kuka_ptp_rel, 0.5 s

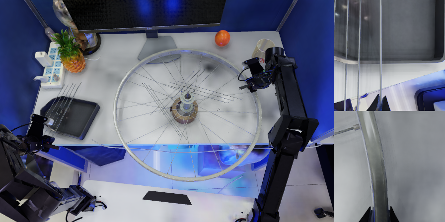R joints -3 136 125 -62 -9 -29, 530 -303 53, 25 13 -96, 45 -89 0, 13. L joints 56 77 50 -50 29 64, 210 474 78, 48 -11 -87, -17 -98 2, 1. Camera 12 -14 886, 40 7 -91, 11 -99 -2

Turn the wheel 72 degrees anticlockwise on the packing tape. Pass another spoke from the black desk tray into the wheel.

R: PTP_REL {A1 0.10, A2 -0.04, A3 0.02, A4 -0.14, A5 0.33, A6 -0.35}
R: GRIP(0.0)
L: PTP_REL {A1 -5.27, A2 -10.55, A3 -4.27, A4 -3.94, A5 -0.92, A6 -8.44}
L: GRIP(0.0)
